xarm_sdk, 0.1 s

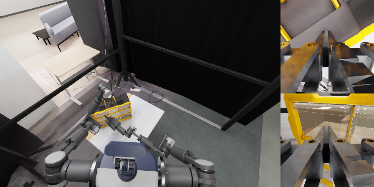R 511 319 261, 62 76 -20, 78 -63 0, 0. L 610 261 332, 21 -3 -98, -12 -99 0, 0. Camera -101 -67 1355, 65 4 -76, 5 -100 0
right.set_servo_cartesian([510.8, 319.0, 260.6, 178.6, -78.6, 52.3])
right.set_gripper_position(0)
left.set_servo_cartesian([610.3, 261.4, 332.4, 179.8, -11.9, -6.6])
left.set_gripper_position(0)

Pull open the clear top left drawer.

right.set_servo_cartesian([527.3, 326.5, 265.4, 177.9, -78.7, 53.0])
